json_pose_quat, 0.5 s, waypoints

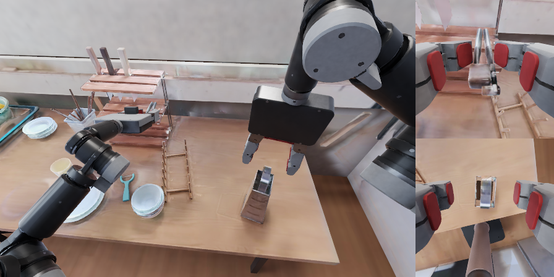R 436 -180 279, 18 -7 -98, -36 -93 0, 106. L 743 245 228, 87 -8 -48, -9 -100 0, 24. Base. Camera 78 -1 741, 71 0 -71, -1 -100 0
{"right": {"position": [0.436, -0.180, 0.279], "rotation": [0.020, 0.979, -0.180, 0.094], "gripper": 0.106}, "left": {"position": [0.743, 0.245, 0.228], "rotation": [0.023, 0.860, -0.038, 0.508], "gripper": 0.024}, "base": [0.000, 0.000, 0.000]}

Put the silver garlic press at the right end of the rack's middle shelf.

{"right": {"position": [0.435, -0.181, 0.279]}, "left": {"position": [0.775, 0.240, 0.221], "rotation": [0.023, 0.856, -0.039, 0.515]}, "base": [0.000, 0.000, -0.001]}
